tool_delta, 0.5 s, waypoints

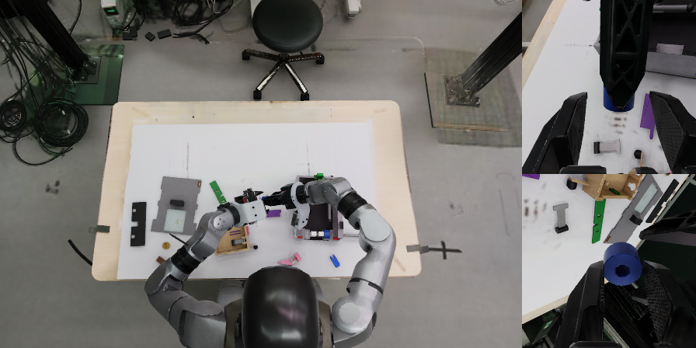R 29 974 242, -78 63 2, -56 -67 -48, 25. L 18 961 230, 69 57 44, 29 34 -89, 45. Camera 1115, 1 95 31, 100 -1 0

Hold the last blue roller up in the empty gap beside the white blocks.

R498501499500500499475 L499500511501499500501
